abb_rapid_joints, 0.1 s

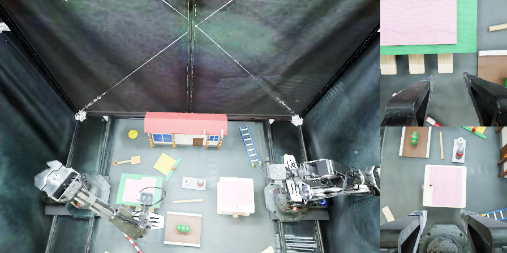R joints -1 -50 20 1 92 0, -5 -301 342, 0 45 -89, 100 1 0, 42. L joints -29 3 22 20 74 -123, -95 163 104, 36 -3 -93, -7 -100 1, 40. Camera -216 4 1238, 43 -1 -90, 2 -100 2
T_ROB_R: MoveAbsJ [-1.0,-50.1,19.9,0.8,92.0,-0.2], vmax, fine, tool0;
T_ROB_R: g_MoveTo 41.9;
T_ROB_L: MoveAbsJ [-29.0,3.1,22.1,20.2,73.6,-123.2], vmax, fine, tool0;
T_ROB_L: g_MoveTo 39.6;

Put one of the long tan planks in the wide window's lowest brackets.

T_ROB_R: g_MoveTo 42.4;
T_ROB_L: MoveAbsJ [-29.2,4.7,24.6,20.5,70.5,-123.8], vmax, fine, tool0;
T_ROB_L: g_MoveTo 40.3;
